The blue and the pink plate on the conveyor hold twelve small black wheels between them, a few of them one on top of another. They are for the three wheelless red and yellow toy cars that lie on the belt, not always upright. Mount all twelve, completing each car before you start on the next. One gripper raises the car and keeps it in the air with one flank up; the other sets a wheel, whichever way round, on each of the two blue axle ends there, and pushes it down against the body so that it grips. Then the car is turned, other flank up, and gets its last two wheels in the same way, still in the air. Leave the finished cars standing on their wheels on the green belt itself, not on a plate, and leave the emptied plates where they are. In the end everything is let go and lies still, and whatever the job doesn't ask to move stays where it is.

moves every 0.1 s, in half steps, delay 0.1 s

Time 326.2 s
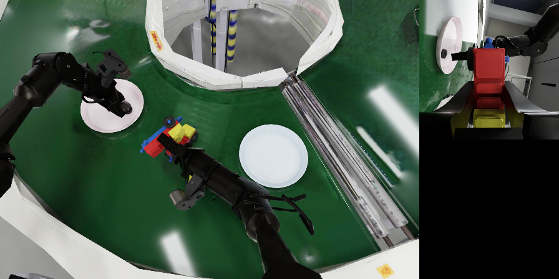C565 R471657327423506564519597513031 L438686367529591528435498576037

L508480485496502495500
L508480485496502495500
L510480485496500495500
L510480485496500495500
L508482485496500495500
L509484487495500495500
L509486487495500495500
L509484487
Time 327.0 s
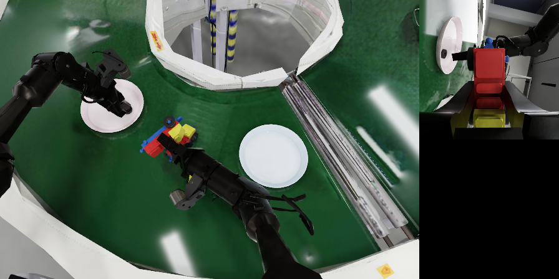C565 R471657327423506564519597513031 L438685367530591528435498576037

L508486490
L508486490
L508486490
L509486489
L509486489
L508486490
L508486490
L508486490
L508486492
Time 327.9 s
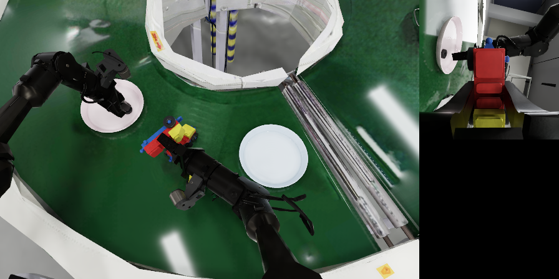C565 R471657327423506564519597513031 L439685366530592527435499576037

L505488496
L504490499
L502494499
L501494498
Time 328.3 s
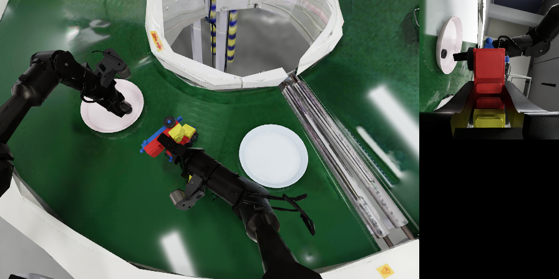C565 R471657327423506564519597513031 L439684366531591526435500576037

L501494498
L501496498
L501496498
L501496498
L501496498
L501496498
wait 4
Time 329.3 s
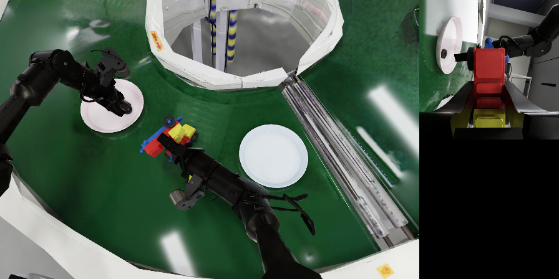C565 R471657327423506564519597513031 L439683366531591526435501576037

hold
L500512500
L500522500
L500522500
L499522504
L500524506
L500526506
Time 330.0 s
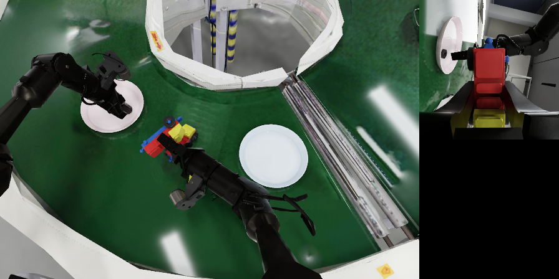C565 R471657327423506564519597513031 L439686365532591525434502575037

L499522504
L499524504
L499526504
L499528504
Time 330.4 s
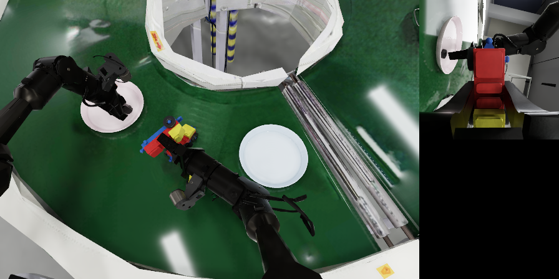C565 R471657327423506564519597513031 L439687365532591526434501575037

L499528504
L499524504
L499518504
L499514504
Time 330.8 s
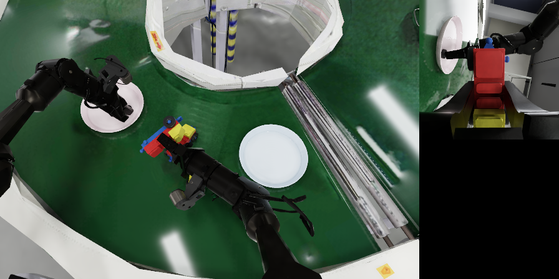C565 R471657327423506564519597513031 L440689365532591526434501575037

L499514502
L499514502
L499514504
L499512504
L499512504
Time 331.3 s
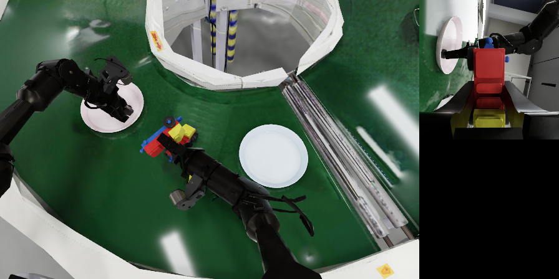C565 R471657327423506564519597513031 L440690365532591526434501575037

L499512504
L499510504
L499510504
L499512504
L499510504
L499510504
L499512504
L499512504
L499510504
L499510504
L499512504
L499512504
L499512504
L499510504
L499512504
L499512504
L499510504
L499512504
L499512504
L499510504
L499512504
L499512504
L499512504
L499510504
L499512504
L499510504
L499508502
L499506502
L499506502
L499506502
L499506502
L499506502
L499506502
L499506502
L499506502
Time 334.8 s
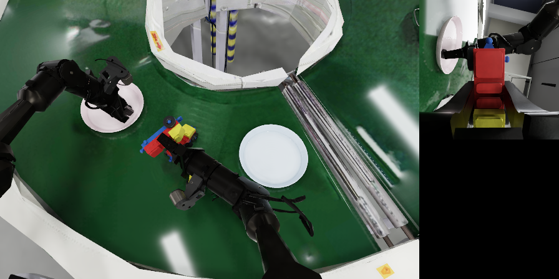C565 R471657327423506564519597513031 L440690365532591526435501576037

L499506502
hold
hold
hold
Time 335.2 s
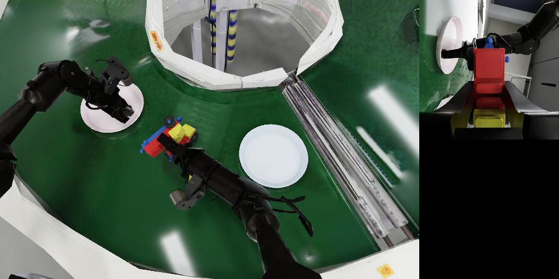C565 R471657327423506564519597513031 L440691366532591526435501576037

hold
L500498500501500502463
L500498500501500502463
L500498500500500500474
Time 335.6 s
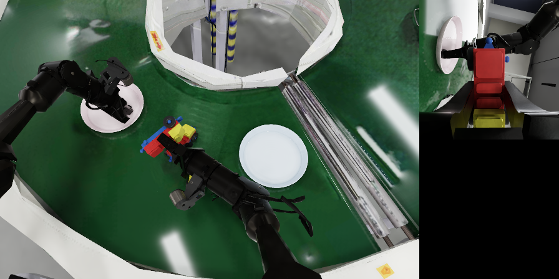C565 R471657327423506564519597513031 L440691366532591526435501576027

L498496501500500500474
L498496501501500502474
hold
L497474497
L496450493499502502490
L501422489
L507400488502502501490
L525384464507508496490
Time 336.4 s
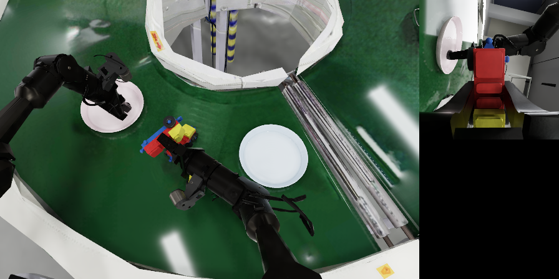C565 R471657327423506564519597513031 L440685365532592525436501577027

L546376440510516491490
L556372424516520489490
L559374419519522486490
L555382412519524486490
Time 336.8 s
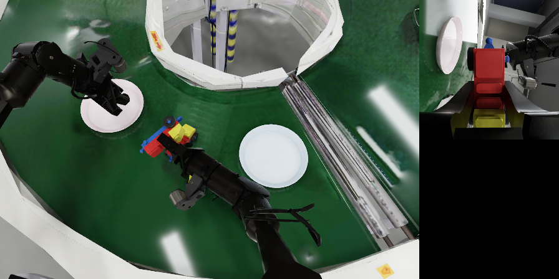C565 R471657327423506564519597513031 L445665357537588529441498581027

L552386411521522486490
L554404402519524486490
L558420393517526487490
L556446381511530489490
